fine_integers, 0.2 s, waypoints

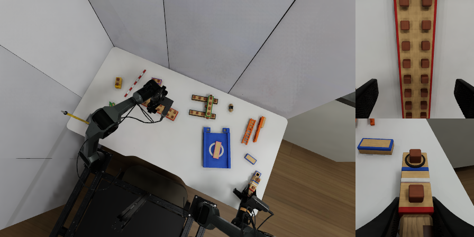R 198 -508 32, 84 -15 -52, -18 -98 -1, 31. L 404 139 98, 0 0 -100, -100 7 0, 89. Camera 153 -96 1151, 20 10 -97, 42 -91 0
19789,-50841,3211,26586,-2508,14991,3110,40447,13937,9795,21366,-23016,15,8860

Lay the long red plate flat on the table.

19707,-51176,3011,26570,-2304,14858,0,40488,13888,9843,21416,-23012,101,8962
